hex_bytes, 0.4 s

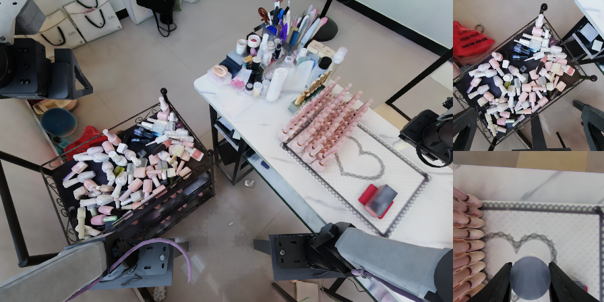R 473 399 219, 37 85 38, 70 2 -72, 30. L -275 249 223, 0 90 44, 100 -1 3, 90. Camera 665, 3 91 41, 100 -3 0

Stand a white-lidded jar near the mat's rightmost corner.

84BA8993D72881492EFFF800800800800800800000
